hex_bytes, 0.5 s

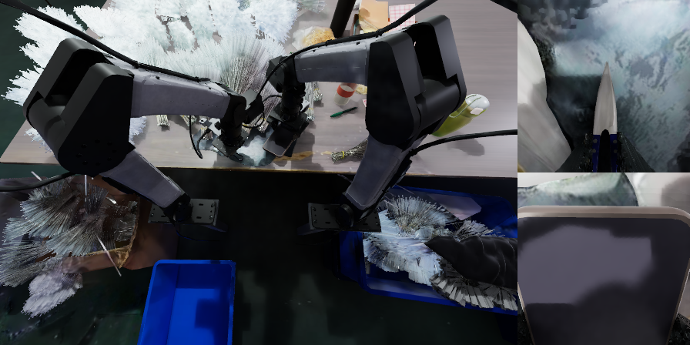R 85 519 366, 0 100 -3, 84 -2 -55, 78. L -109 537 308, -19 98 11, 62 3 79, 17. Camera 553, -2 92 38, 100 2 0

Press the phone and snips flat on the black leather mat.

8038048A280A8007F99B1800800800800800800FFF
